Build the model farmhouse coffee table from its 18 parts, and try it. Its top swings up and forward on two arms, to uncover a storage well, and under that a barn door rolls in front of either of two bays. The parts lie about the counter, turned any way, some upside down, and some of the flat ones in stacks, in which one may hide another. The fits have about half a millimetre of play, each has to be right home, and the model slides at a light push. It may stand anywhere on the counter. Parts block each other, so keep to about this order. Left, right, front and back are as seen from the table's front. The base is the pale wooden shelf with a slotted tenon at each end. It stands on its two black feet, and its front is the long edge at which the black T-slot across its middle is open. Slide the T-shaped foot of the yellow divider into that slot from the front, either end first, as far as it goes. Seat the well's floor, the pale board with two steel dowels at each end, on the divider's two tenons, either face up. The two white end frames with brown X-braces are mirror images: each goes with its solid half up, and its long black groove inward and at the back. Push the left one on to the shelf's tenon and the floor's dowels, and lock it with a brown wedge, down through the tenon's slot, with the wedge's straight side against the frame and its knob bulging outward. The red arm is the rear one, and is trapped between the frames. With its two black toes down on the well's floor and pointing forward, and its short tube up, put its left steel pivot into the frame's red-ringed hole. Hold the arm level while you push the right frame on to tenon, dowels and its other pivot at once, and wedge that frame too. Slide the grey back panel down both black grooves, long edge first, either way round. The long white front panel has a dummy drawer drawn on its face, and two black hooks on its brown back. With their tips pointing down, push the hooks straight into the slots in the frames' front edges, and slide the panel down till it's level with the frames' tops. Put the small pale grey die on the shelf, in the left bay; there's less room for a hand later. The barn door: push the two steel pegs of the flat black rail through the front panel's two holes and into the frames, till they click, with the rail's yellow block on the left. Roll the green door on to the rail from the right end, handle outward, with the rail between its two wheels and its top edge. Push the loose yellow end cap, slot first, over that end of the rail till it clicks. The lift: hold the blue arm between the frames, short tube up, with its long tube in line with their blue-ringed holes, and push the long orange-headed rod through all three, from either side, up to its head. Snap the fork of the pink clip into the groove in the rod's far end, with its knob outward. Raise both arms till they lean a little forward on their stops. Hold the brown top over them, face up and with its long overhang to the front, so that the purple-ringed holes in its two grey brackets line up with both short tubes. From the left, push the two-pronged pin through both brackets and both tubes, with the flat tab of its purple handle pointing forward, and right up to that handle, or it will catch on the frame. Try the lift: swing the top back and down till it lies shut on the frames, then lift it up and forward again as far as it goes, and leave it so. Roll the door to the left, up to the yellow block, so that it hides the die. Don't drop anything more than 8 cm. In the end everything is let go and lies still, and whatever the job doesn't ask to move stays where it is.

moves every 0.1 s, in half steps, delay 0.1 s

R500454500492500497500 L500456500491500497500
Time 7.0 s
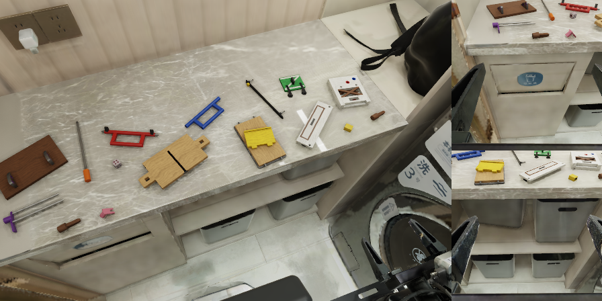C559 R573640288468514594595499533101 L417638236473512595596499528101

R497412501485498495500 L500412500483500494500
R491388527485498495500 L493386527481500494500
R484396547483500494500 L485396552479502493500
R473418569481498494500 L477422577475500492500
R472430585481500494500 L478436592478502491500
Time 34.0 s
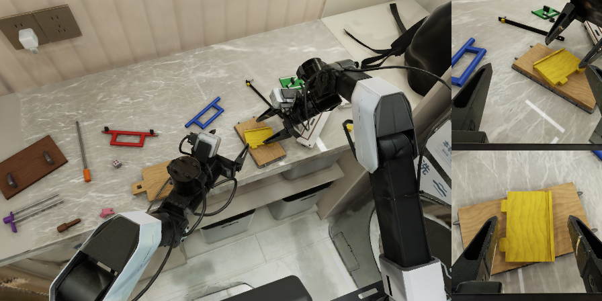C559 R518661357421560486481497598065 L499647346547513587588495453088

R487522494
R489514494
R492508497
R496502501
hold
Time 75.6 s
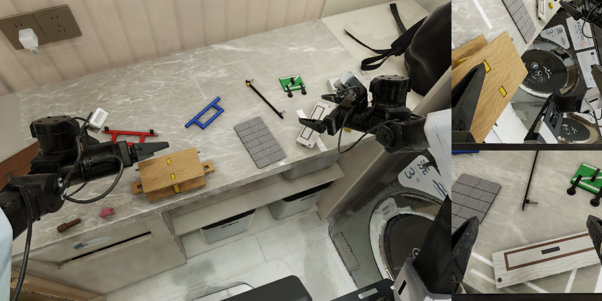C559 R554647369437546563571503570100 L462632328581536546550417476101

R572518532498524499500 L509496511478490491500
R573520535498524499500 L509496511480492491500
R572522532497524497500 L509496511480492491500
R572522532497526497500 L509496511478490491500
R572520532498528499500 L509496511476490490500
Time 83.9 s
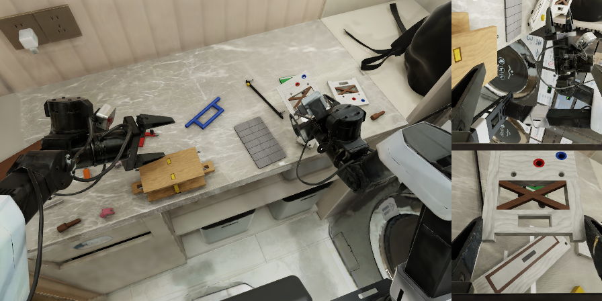C559 R545646368482531593584455532090 L466630333580541544535409522101

R432482465509492490490
R432484463509492490490
R430484462508492490490
R432486465508490490490
R432484465509490490490
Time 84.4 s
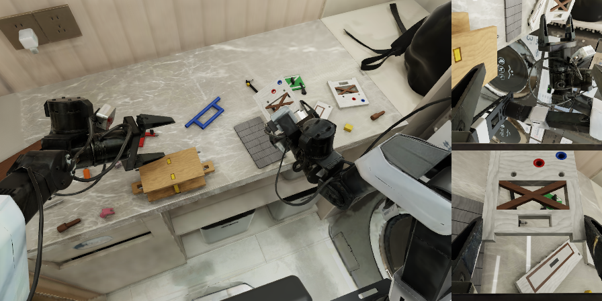C559 R529644359479527594577445533090 L466630333580541544535409522101

R432484465509492490490
R430484464509492492490
R430488464508492490490
R430488464508490488490
R432488465508490490490
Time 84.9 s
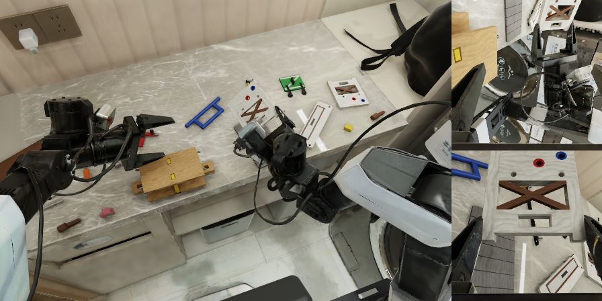C559 R514640351476522595569436533090 L466630333580541544535409522101

R433490465508492490490
R432490465508492488490
R432490463508490488490
R432488463510490489490
R432488463510490489490
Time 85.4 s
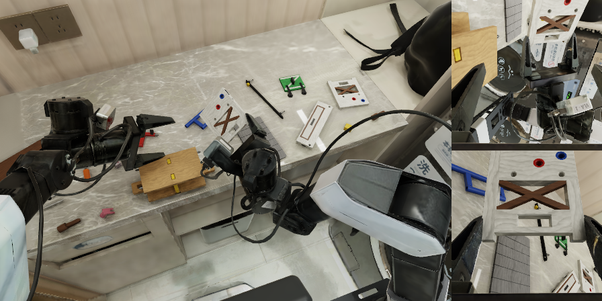C559 R498637343472518594559426531090 L466630333580541544535409522101

R432490465510490489490
R435488466511490487490
R441488468511492487490
R450490473509492490490
R459492478507492492490
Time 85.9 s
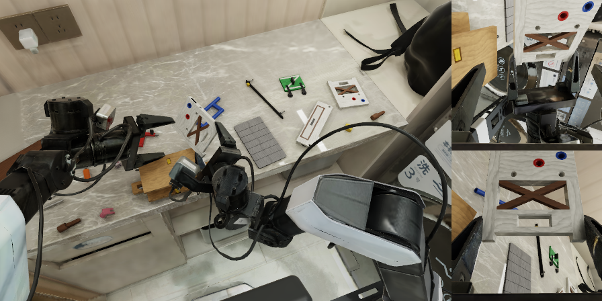C559 R484634335467513593548417529090 L466630333580541544535409522101

R475494486504496495490
R478494489506496494490
R480496489507494492490
R480498489506494494490
R482496490506496494490
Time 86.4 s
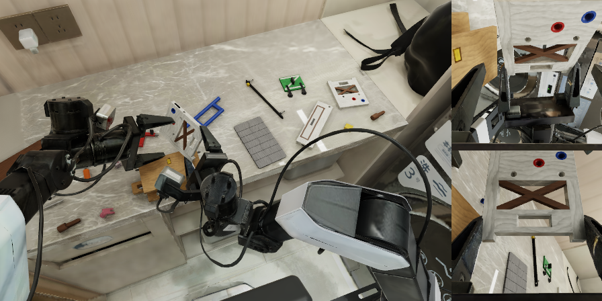C559 R479634333464511593540412526090 L466630333580541544535409522101

R482494490506496496490
R484494491504494495490
R484494491504494495490
R488496492504496495490
R492500493
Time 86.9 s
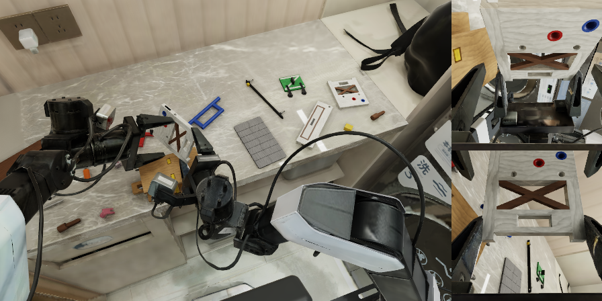C559 R476633331461509592535409524090 L466630333580541544535409522101

R497502497
hold
hold
R498498499
R498496499
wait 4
L511504506
L518506510
L522508509
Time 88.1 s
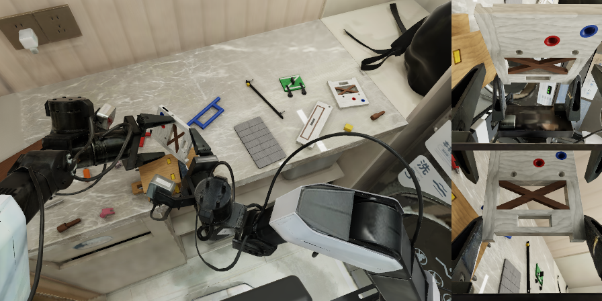C559 R475633331461509592535409524090 L467630334579541545535409522101

L520506509
L513504506
L511504506
L513504506
L515506505
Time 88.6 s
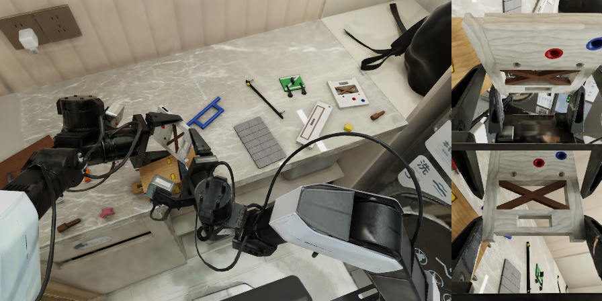C559 R475633331461509592535409524090 L470632336579541545535409522101

L515506505
L509504503
L506502502
L504498501500500500460
L504498501500500500460
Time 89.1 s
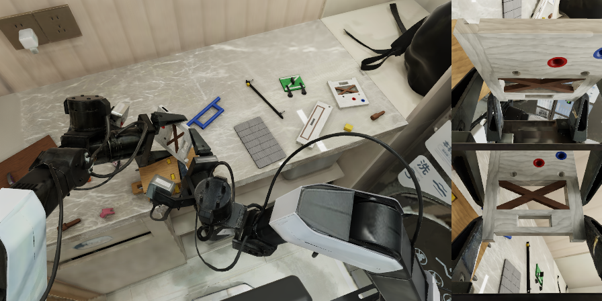C559 R475633331461509592534409524090 L472632337579541545535409522089

L503500499500500500460
L503500499500500500460
L503500499500500500460
hold
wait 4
R500498500499500502514
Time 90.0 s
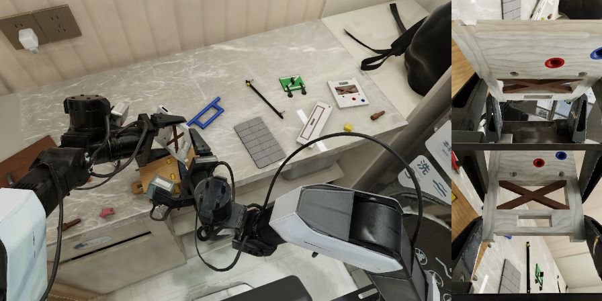C559 R475633331461509592534409524090 L472632337579541545535409522090

R499496497499500502511
R498496499499500502509
hold
hold
hold
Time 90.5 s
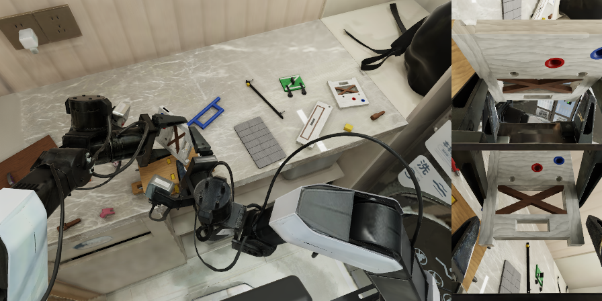C559 R475632330461509592535409524100 L472633337579541545535409522090

R514498477 L487476496515508507490
R523496455 L476454490528516511490
R537498459490492499500 L466448487532516513490
R545502477479484499500 L458448486534514513490
R556504497473482498500 L457460484532516513490
R557510506470480496500 L453470482532516513490
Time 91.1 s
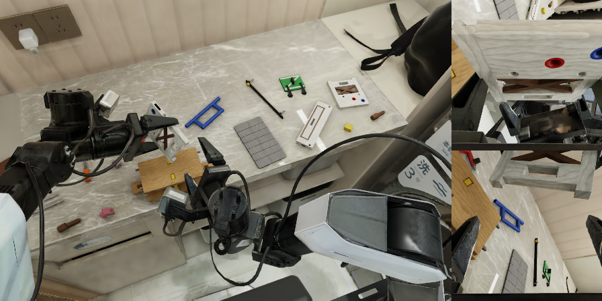C559 R482632323451519585533414538100 L466624333582539542547412492090

R551516512468480496500 L449482481530514512490
R546518515470482496500 L448488479530514512490
R539522517470482496500 L447498476530516512490
R534526519469482498500 L447504476529516514490
R528530524469482498500 L446514478527514513490
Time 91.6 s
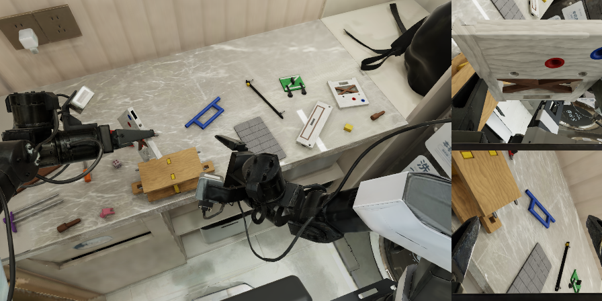C559 R491638324436542564519428567100 L455622327584537539552425459090

R521530526469482498500 L446518478528514511490
R515534526470482496500 L446526478528514511490
R510534527470482496500 L448532479528514511490
R504540527470480496500 L454538481526514511490
R500540525469480498500 L456544481525514513490
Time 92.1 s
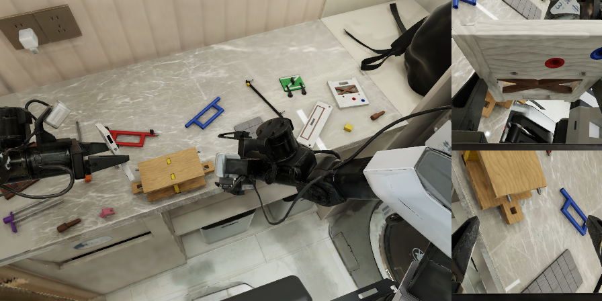C559 R492645328425556536503450587100 L443627322586536537551448432090

R492540525469482498500 L461550483525514513490
R488542523470482496500 L465552484526514511490
R481540519469480498500 L471558484526516511490
R477540518467480498500 L475562487526516511490
R472538516467478498500 L484566492523514512490
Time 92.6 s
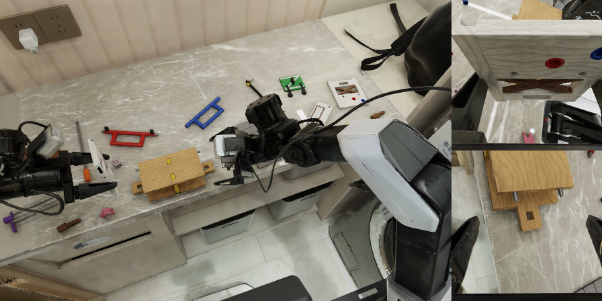C559 R488654331422563503485476596100 L436640318587537534544477413090

R468536513469480498500 L489568494523514512490
R482524511482490498500 L495542496515508507490
R476520503484488499500 L498532499509506505490
R470518494479484499500 L502532501513508506490
R469520498482486498500 L504528501511508504490
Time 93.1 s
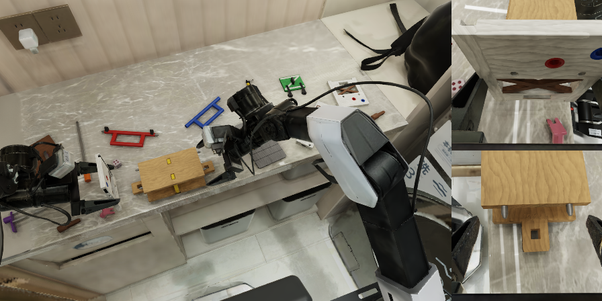C559 R481659332424561479471496595100 L435651318587538532537494407090

R485518499490492499500 L506528500509506503490
R494506500 L506526500509506503490
L507520498508506503490
L510510501
L514504502
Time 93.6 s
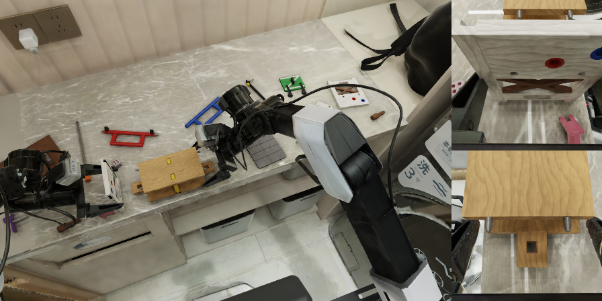C559 R479662332425561474467501594100 L436657318587538531533502406090

L518500504
L518500504
L518502504
L512502502
L507502498
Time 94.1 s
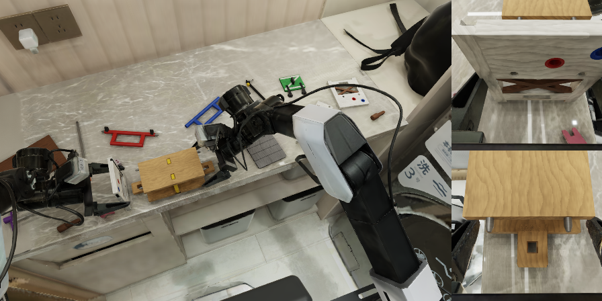C559 R479662332425560473467501594100 L439657319587538531533501405090

hold
hold
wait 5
R492506497
R484512497 L502498501
R480516496501502498500
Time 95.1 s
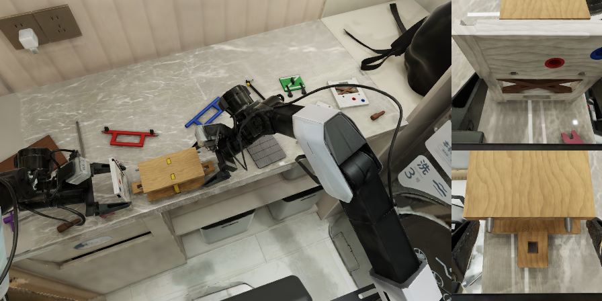C559 R478662332425560473467500594100 L440657319587538530532501405090

R483516494 L503500499
R487512496
R489514496
R487514496
R487514496
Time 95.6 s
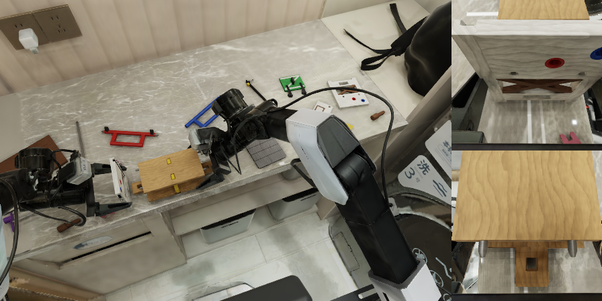C559 R475664331425560474467500595100 L440657319587538530532501405090

R491510497
R496508499
R498504499
R498502499500500500460
R498504499500500500460
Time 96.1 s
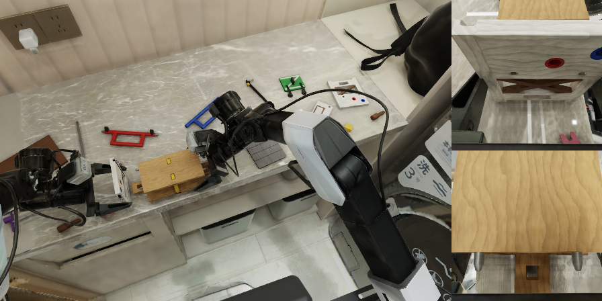C559 R474665331425560474467500594090 L440657319587538530532501405090

R498504499500500500460
R498504499500500500460
R498504499500500500460
R498504499
R498504499
hold
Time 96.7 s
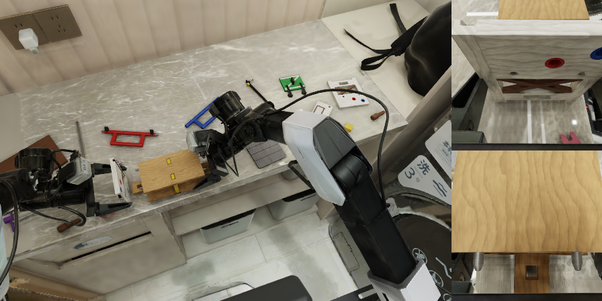C559 R474665331425560474467500594090 L440657319587538530532501405090

hold
L503500503
L506502506
L511500504
L514498502
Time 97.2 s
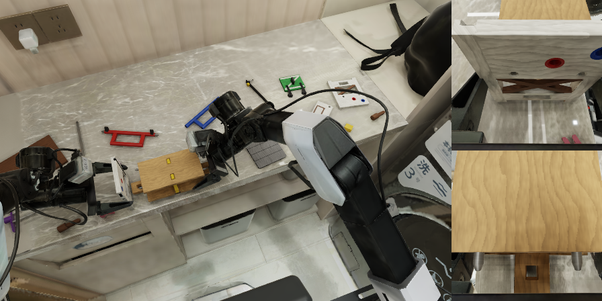C559 R474665331425560474467500595090 L441657320587538531533501405090

L516500503
L516500503
L520500504
L523500506
L522502503
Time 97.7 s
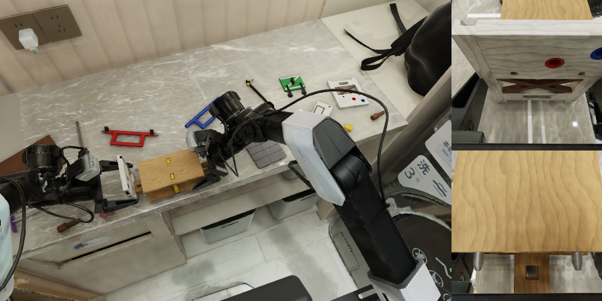C559 R474665331424560474467500595090 L445657321587538531533501406090

L518502502
L516500501
L518500504
L514500502
L514500502
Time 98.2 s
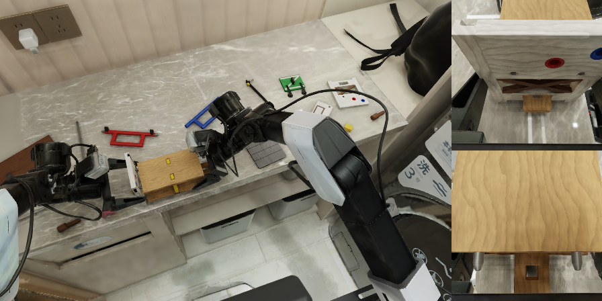C559 R474665331424560474467500595090 L448657322587538531533501406090

L516500503
L512500502
L506500500
L506498500
L506498500
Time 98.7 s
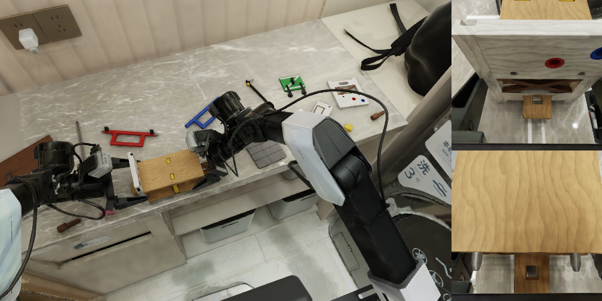C559 R474665331424560474467500595090 L449657323587538531533501406090

L507498498
L507500498
L506500500
L506500500
L507498498
L507498498
L506498500
L506500500
L507500498
R500498500500500500514 L503498499500502500514
R498496499502498501512 L497498501500500500512
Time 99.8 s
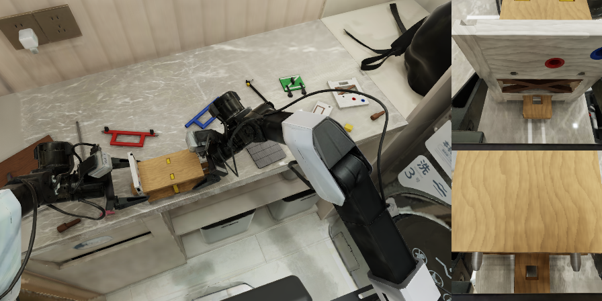C559 R474665331425560474467500595091 L449657323587538531533501406091

R498496499501498503510 L497498501500498500510
R499484502 L497498501
R499478504
R499478504
R519460513 L475488492
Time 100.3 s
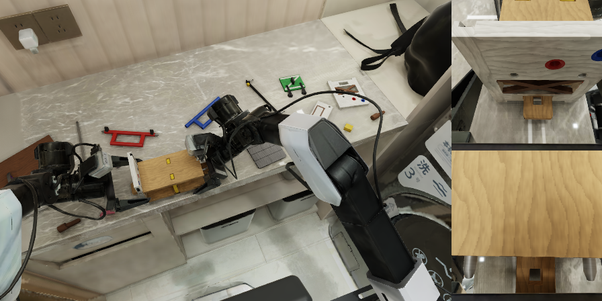C559 R473668330426561473467502594100 L449657323587538531533501406101

R539442521503502505500 L453476484502500501500
R551430530503504505500 L432472482500494506500
R555422533504502508500 L425476479496490513500
R539438521502502507500 L442484483494492511500
R532436517503502505500 L446492478495492509460
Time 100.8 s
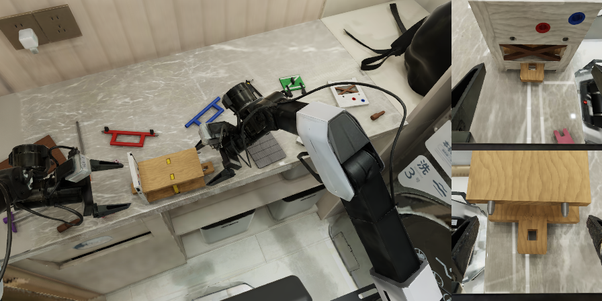C559 R483659334426562473467501595100 L437653318584544532536500407101

R534426511 L439504467494490513460
R534414511504502508500 L431506460491488514460
R525432513504504508500 L454502472495492509464
R504446499510504508500 L456504473496494507476
R487448487515504507500 L447510464494494511491
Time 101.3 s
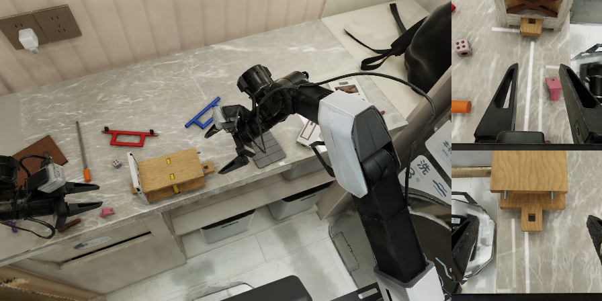C559 R489649335425561475468499595100 L425655310577554535541500409032

R482444477518504508500 L434512457492490512500
R487450483514502509500 L456506473496492507500
R490464486516504509500 L458506474497492509500
R486472491522506509500 L449512464496492513500
R483472482522506509500 L434512457494490513500
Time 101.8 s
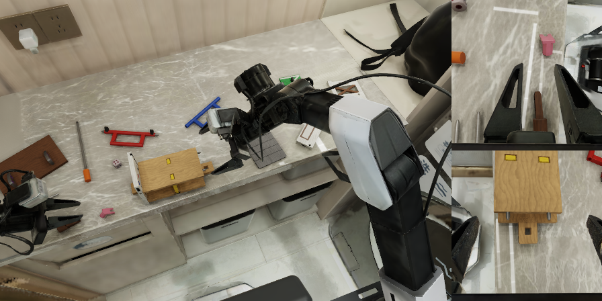C559 R485645332423562487473486595100 L413658302569563536546501411031

R472464476529508514500 L436510458491488514500
R467468472535510514500 L441510462491488514500
R461472466535508514500 L468504477497492509500
R457474465534508513500 L486500491
R453482463534508513500
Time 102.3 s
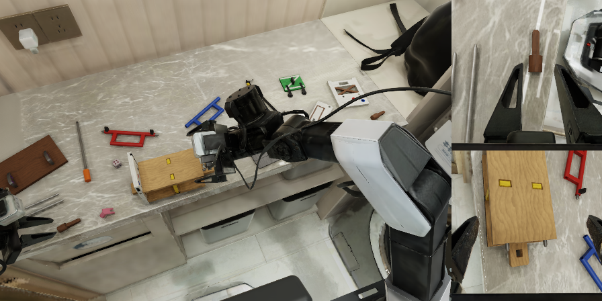C559 R476642327419557513484458589100 L402660295560570538552501415031

R447488462534508513500
R445492461534508513500
R444490460535506514500
R442498460534506511500
R441500462534506511500
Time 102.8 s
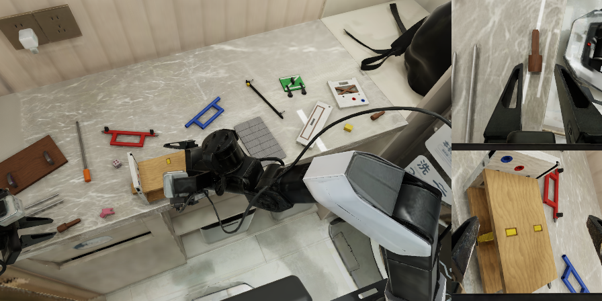C559 R462643320418543538498431573100 L402660295560570538552501415031

R442500464530506512500
R451500471525506513500
R459496478522504511500
R477490486513500506500
R482486490508500507500
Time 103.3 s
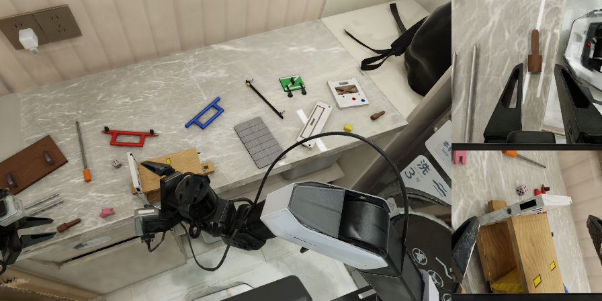C559 R452649313419531549504418558100 L402660295560570538552501415031

R480482496512502508500
R477482492512500508500
R484488492508500507500
R485482495508502507500
R484480497508502507500
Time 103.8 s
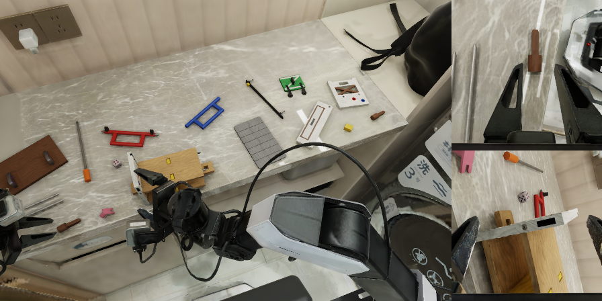C559 R448649312420525554508414551100 L402660295560570538552501415031

R485482495508500509500
R487484496508500509500
R490482499506498506500
R494478500503498505500
R497474503502498507500
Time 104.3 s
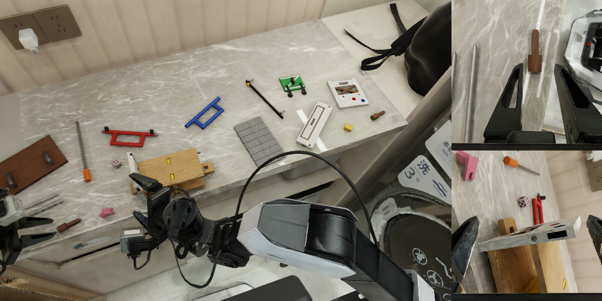C559 R446651310420521556509412547100 L402660295560570538552501415031

R497474503
R499474504
R499476504
R499478504
R499476504
R499478504
R499478504
R499476504
R499476504
R499476504
R499476504
R499476504
R501482504
R499482502
R499482502
R499482504
R501482504
R501482504
R501482504
R499482502
R499482502
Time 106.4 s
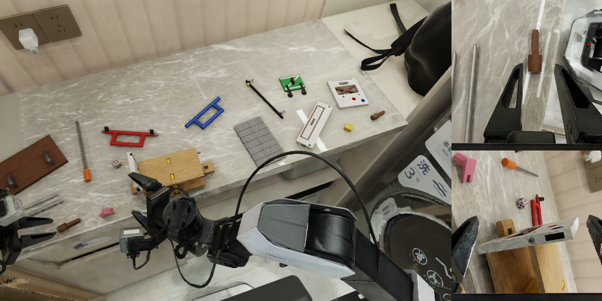C559 R446650310419520556510412547101 L402660295560570538553501415031

R499486502
R499488502
R499488502
R501490503
R501490503
R499488502
R499488502
R499488502
R499490502
R499490502
R499490502
R499490502 L509514505501502498500
R499490502 L517530512501502496500
R501490503 L520536511499502496500
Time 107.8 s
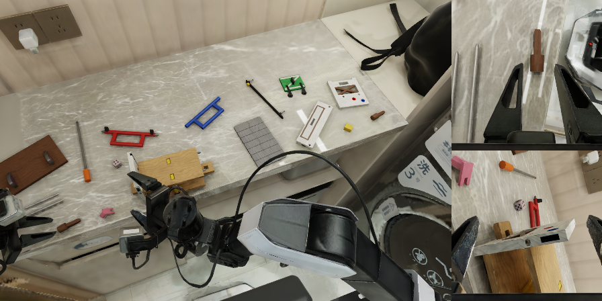C559 R445649310419519555511412546101 L402661296560570539553503415031

R501494503 L523538508497504495500
L516528508
L513522504
L509512503
L506506500
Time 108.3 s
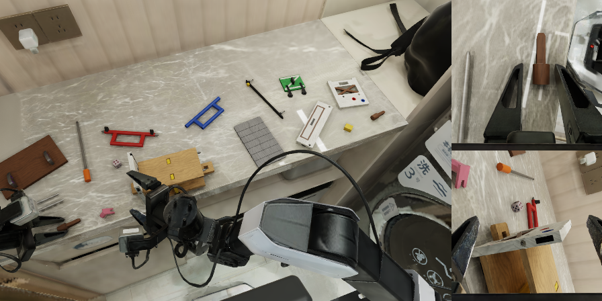C559 R445648310419519555511412546101 L405667298561569538551501414031

L504504499
L504502499
L504502499501502498470
L504502499501502498470
L504504501501500498484
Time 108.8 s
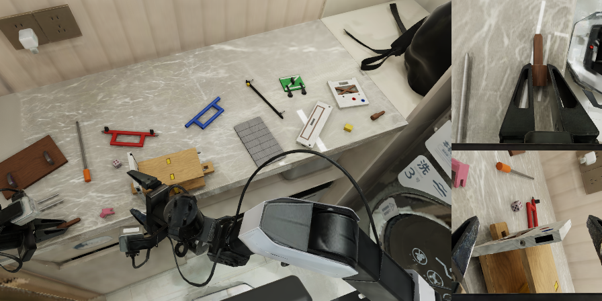C559 R445648310419519555511412546101 L405667298562569538551501414014

L504504499499500497487
L504504499499500497487
L503504499498500499487
L502494501
L502484501500500500490
L499468502
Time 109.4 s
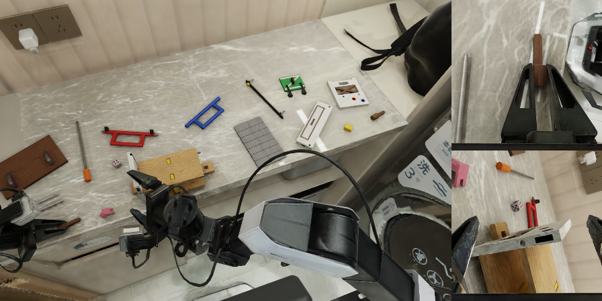C559 R445648310419519555511412546101 L405666298562569538551500414014

L499456502
L499450502
L499450502
L499470502
L499488502
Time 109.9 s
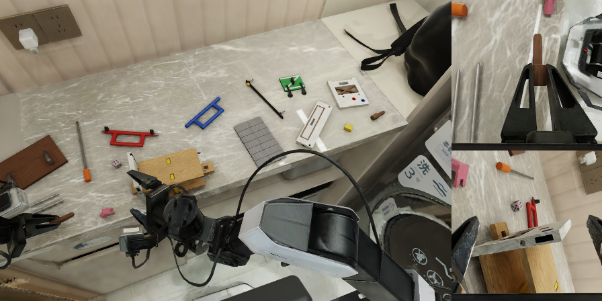C559 R445648310419519555511412546101 L405656298562569538551500414014

hold
hold
hold
R511504493506508502500 L508502503489490494490
R521506488511516506500 L513502504478478491490
R521514480513516506500 L516500509476476490490
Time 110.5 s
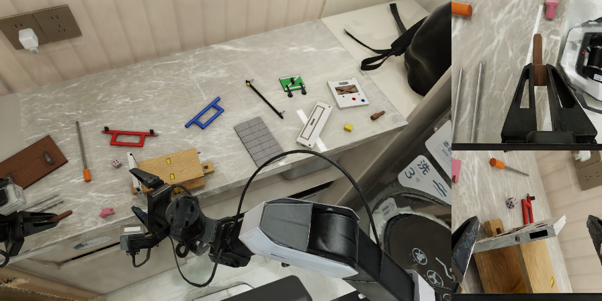C559 R448646311422514562517411541101 L405656298561569538559491420014

R519518475513514504500 L519496513478478489490
R512518483508508503500 L516494514478476489490
R502510488 L516494514478476491490
R499504496 L519492513478476491490
L521492513478476491490
